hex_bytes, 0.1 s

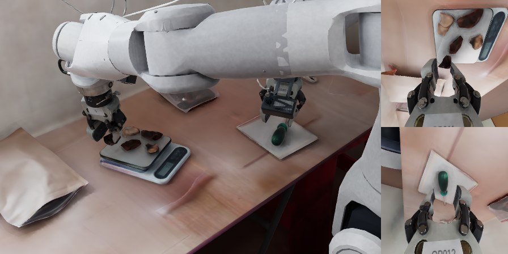R 206 676 1022, -3 100 -5, -93 -1 37, 47. L -175 660 938, 9 98 20, 91 0 -42, 28. Camera 732, 0 56 83, 100 0 0

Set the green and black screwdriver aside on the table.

7DC80C87A7FA7F47FBA1C800800800800800800CFE
